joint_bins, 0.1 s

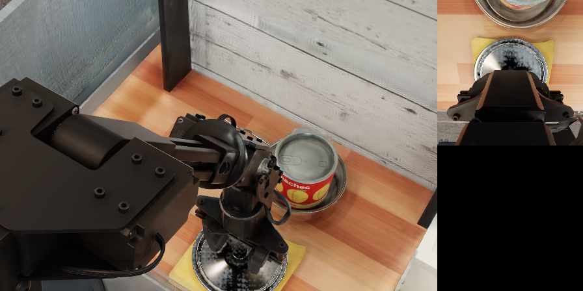R joints 3 14 40 0 35 1, 246 18 26, 1 0 -100, 6 -100 0, 34. Camera 2 -137 628, 45 33 -83, 59 -80 0

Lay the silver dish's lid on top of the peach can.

128 128 127 128 129 128 180
